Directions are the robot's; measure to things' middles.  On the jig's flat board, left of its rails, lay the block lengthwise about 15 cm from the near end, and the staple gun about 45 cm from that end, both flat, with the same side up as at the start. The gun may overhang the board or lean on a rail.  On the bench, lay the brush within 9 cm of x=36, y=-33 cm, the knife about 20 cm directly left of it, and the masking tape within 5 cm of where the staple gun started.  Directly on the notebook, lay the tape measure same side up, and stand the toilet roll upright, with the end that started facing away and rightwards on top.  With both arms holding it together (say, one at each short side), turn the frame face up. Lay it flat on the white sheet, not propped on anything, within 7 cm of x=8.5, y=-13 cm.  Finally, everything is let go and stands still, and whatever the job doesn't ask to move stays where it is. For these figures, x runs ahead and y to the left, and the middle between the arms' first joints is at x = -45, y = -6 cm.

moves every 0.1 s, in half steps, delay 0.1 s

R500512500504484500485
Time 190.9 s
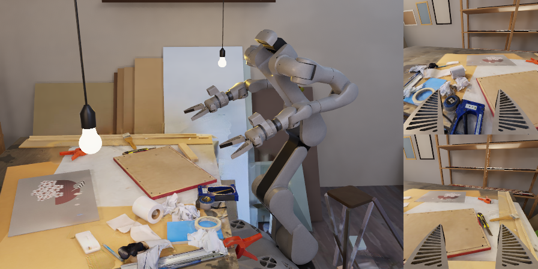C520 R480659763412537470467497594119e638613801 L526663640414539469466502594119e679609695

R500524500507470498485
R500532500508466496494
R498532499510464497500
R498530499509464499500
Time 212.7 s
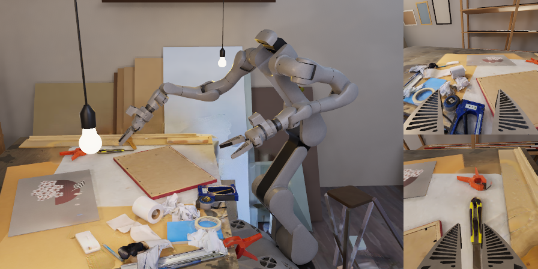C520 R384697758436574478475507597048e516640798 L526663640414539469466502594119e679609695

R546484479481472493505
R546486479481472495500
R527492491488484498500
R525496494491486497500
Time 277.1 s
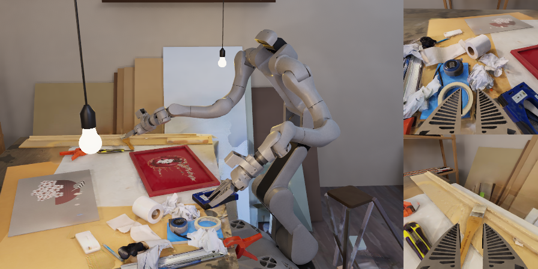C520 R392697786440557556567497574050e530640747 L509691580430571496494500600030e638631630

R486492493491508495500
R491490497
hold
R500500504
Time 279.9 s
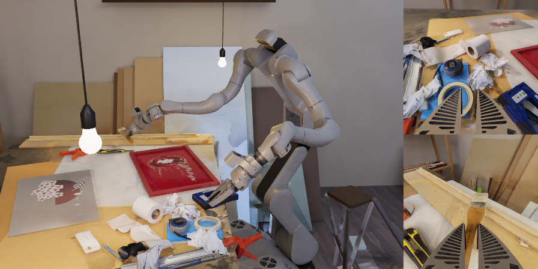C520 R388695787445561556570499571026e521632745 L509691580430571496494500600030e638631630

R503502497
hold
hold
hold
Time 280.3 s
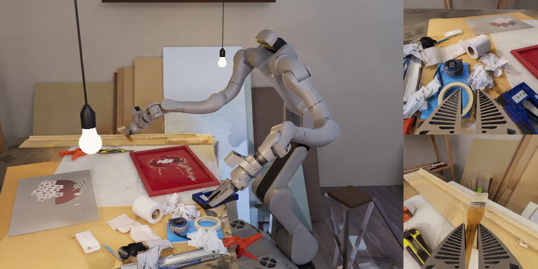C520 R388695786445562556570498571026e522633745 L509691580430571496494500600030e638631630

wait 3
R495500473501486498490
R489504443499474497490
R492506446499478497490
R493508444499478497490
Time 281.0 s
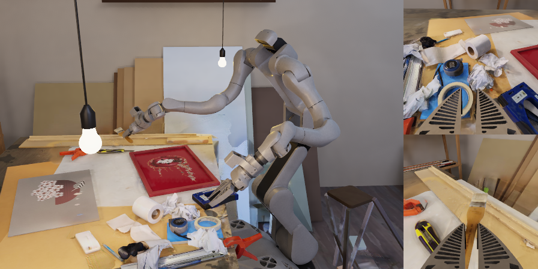C520 R387696779439562549561497579026e524635745 L509691580430571496494500600030e638631630

R488506429497472497490
R491508443497476497490
R490506445497476497490
R489506432497472497490
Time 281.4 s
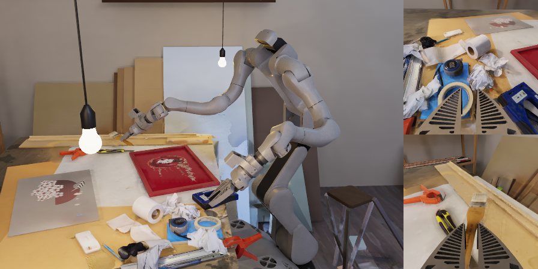C520 R385696768434564539548497588026e527637745 L509691580430571496494500600030e638631630

R490504445496478499490
R490506445496478499490
R489506432497472497490
R491504443499476497490
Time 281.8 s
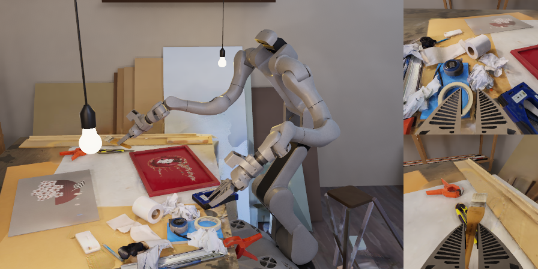C520 R383697753429566523529498596026e527639748 L509691580430571496494500600030e638631630

R490504447499478497490e488510527
R488504434497472497490e485508531
R489506455499478497490
R487502448499478497490
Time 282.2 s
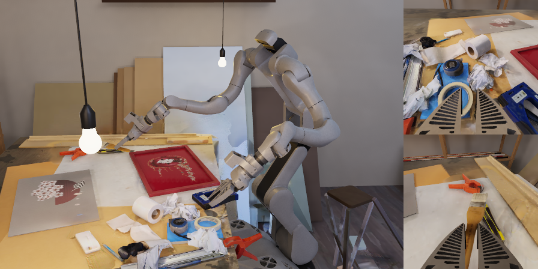C520 R381698743427567511513498599026e525640752 L509691580430571496494500600030e638631630

R488502429497472497490
R488500445497476497490
R489518453499480497490
R488536446498478499490
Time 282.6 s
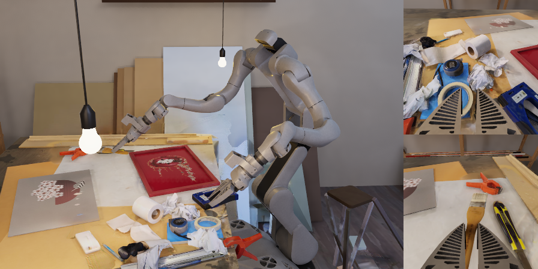C520 R379700732428569499498499600026e522639754 L509691580430571496494500600030e638631630

R489524466498486499490
R492520493
R493526495
R497526497
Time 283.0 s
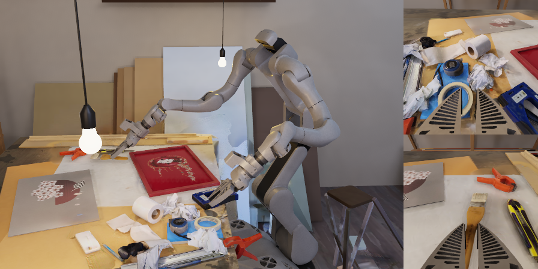C520 R378706726429570493490500599026e519638756 L509691580430571496494500600030e638631630

R496516499
R494506498499500502520
R496500499499500502520
R499500497499500502518
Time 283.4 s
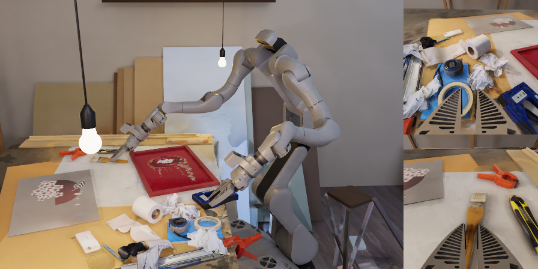C520 R378710726429570493490500600041e519638756 L509691580430571496494500600030e638631630

hold
R496498499
R496496499
hold
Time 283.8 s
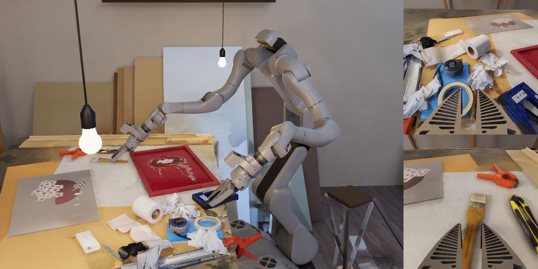C520 R378710726428569493490500600043e520638756 L509691580430571496494500600030e638631630

R498482499
R498464499
R502438501501500498508
R504420501499500497508
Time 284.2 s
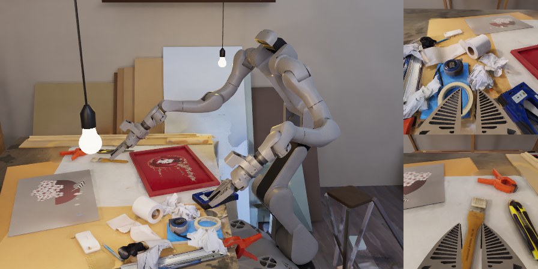C520 R378704726428569493490499599045e520638756 L509691580430571496494500600030e638631630

R501444498
R499480497
hold
hold
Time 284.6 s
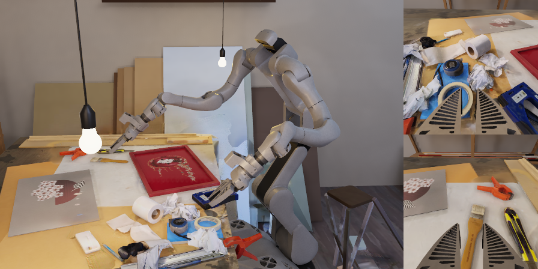C520 R378695726428569493489500599050e519637755 L509691580430571496494500600030e638631630

hold
hold
hold
R501504509e504506506
R500510530497498503500e512520519
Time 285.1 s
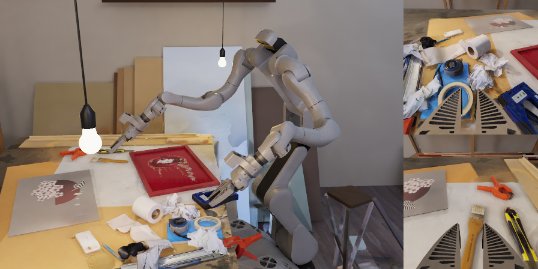C520 R378696726428569492490500599050e520639757 L509691580430571496494500600030e638631630

R501516562493496508500e528538540
R505520596496494511500e540552559
R514514614499490515500e550556572
R525504624501488515500e556554578
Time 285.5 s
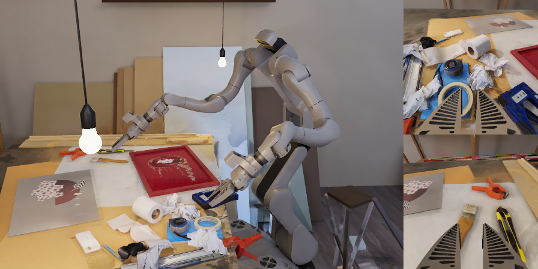C520 R378697738425565485485505599050e524644764 L509691580430571496494500600030e638631630

R538498618506486513500e561548578
R542494601509486512500e557538572
R538492576509486510500e547526558
R526494550509490505500e531516537
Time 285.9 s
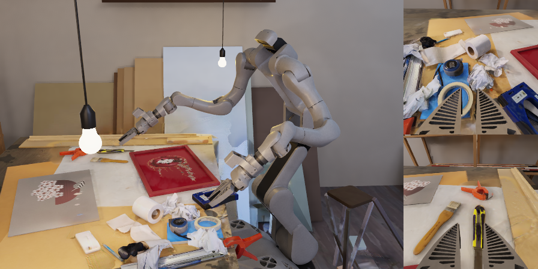C520 R385696758422558479475501597050e534652777 L509691580430571496494500600030e638631630

R513498524505496504500e515506516
R503498510
R500500504
R499498504
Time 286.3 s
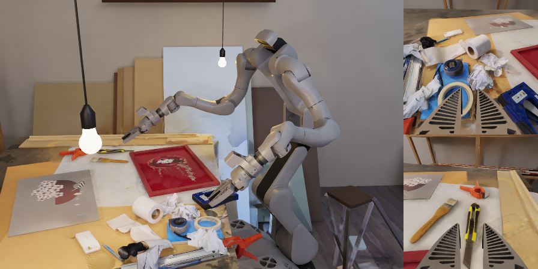C520 R388696762421557478472499596050e538654781 L509691580430571496494500600030e638631630

R499498504
R499498504
hold
hold
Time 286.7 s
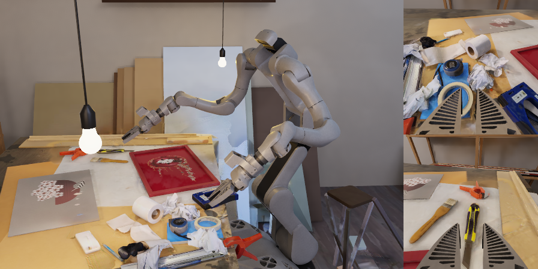C520 R387695763421557478472498596050e538654781 L509691580430571496494500600030e638631630

hold
R485524494500508500500
R471550487500516500500
R473550480499514497500
R483540477498506499500
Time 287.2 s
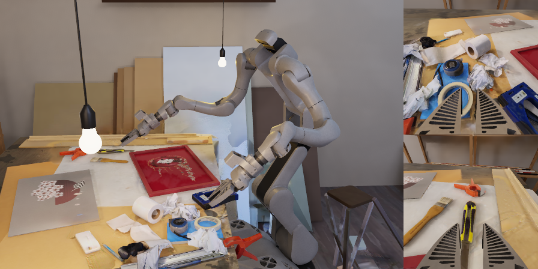C520 R384702763420557484479498598050e537654777 L509691580430571496494500600030e638631630

R484538486
R491534490
R493524491
R496510492500500500460
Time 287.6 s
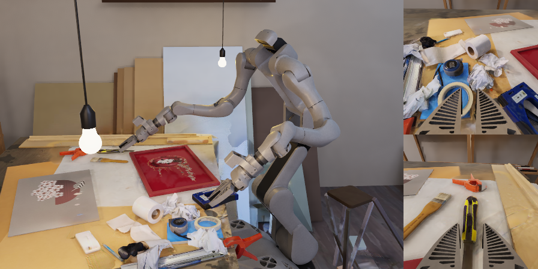C520 R382709762419557485481498598050e535652773 L509691580430571496494500600030e638631630

R498504493500500500460
R498500495500500500468
R498498495500500500470
R500498496500500500470
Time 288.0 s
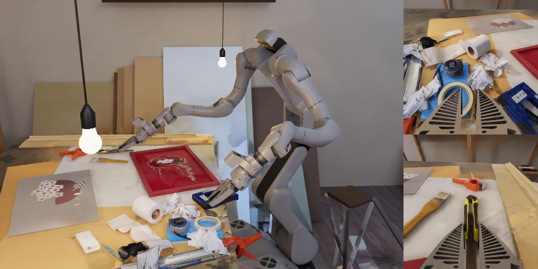C520 R381710761419557485481499598031e535652773 L509691580430571496494500600030e638631630

R500500496500500500470
R500484496
R500468496
R499440497
R501422498
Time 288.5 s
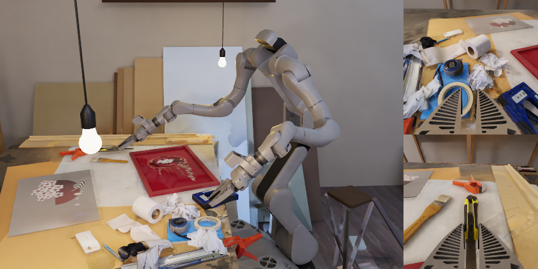C520 R381705761419557486482499598031e535652773 L509691580430571496494500600030e638631630

R499446497
R500482496
R501502496
R501500496
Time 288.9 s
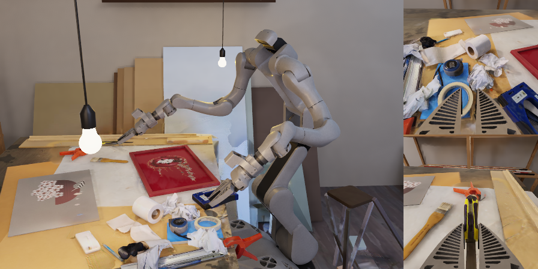C520 R381697761419557486482498598031e534652773 L509691580430571496494500600030e638631630

R501500496
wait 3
R505500468500492500490
R510502438500484500490
R511504429500482500490
R506502462500490500490
R504500459500490500490
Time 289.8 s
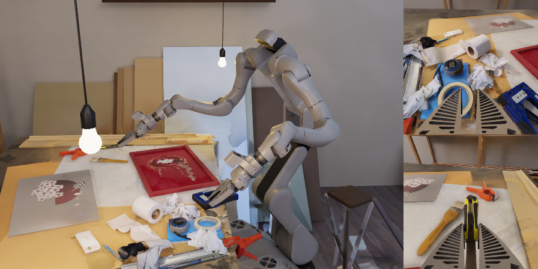C520 R383698750421558478472498596031e534652773 L509691580430571496494500600030e638631630

R509502441500484500490
R511502429500482500490
R504500461499490502490
R503500458499490502490
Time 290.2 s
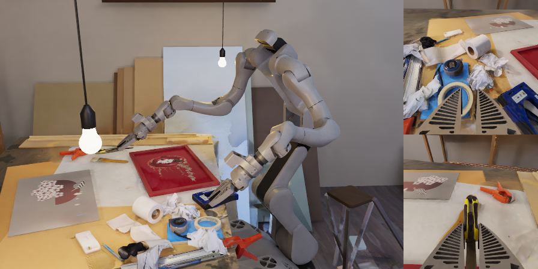C520 R385698738424558470462498592031e533652773 L509691580430571496494500600030e638631630

R509502441500486500490
R509502429500482500490
R502498460499490502490
R502498460501490503490
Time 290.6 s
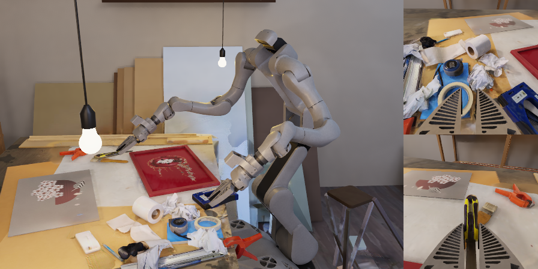C520 R387699727427558463454499589031e532651773 L509691580430571496494500600030e638631630

R509502441501484503490
R508502431499482502490
R500500464500490500490
R502498460500490500490
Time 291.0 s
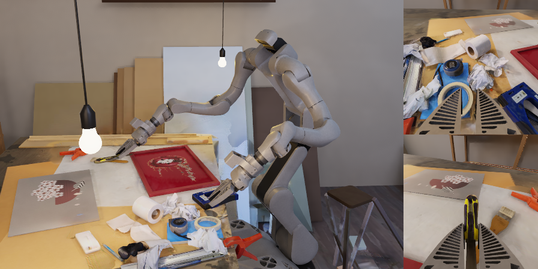C520 R390700715431558455445499583031e530650772 L509691580430571496494500600030e638631630

R506500443502486501490
R508500431501482503490
R499498461499490502490
R500500464501490503490
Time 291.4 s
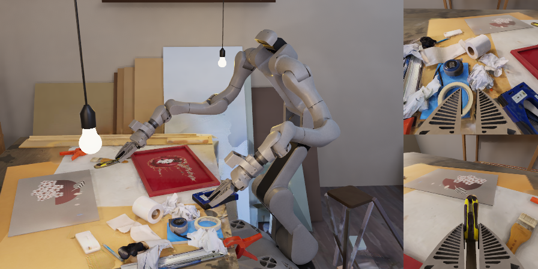C520 R392700703437558448436499577031e527648770 L509691580430571496494500600030e638631630

R506500443501486503490
R507500430499482502490
R500498460499490502490
R500502466501492503490
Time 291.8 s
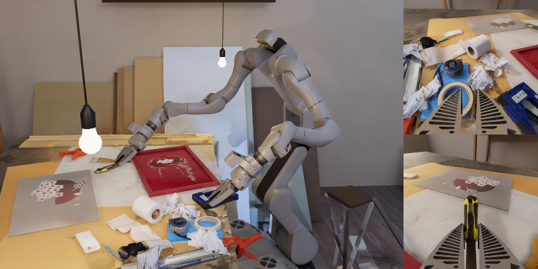C520 R394701693442557443429499571031e524645767 L509691580430571496494500600030e638631630

R503512456502490501490
R504512455500488500490
R500506464499490502490
R499502480
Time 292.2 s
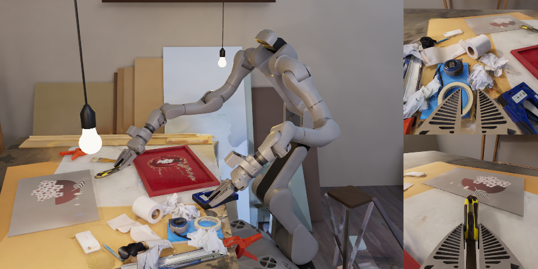C520 R395703685446558439424499566031e521643765 L509691580430571496494500600031e638631630

R496510492
R497518497
R499520497
R498514499
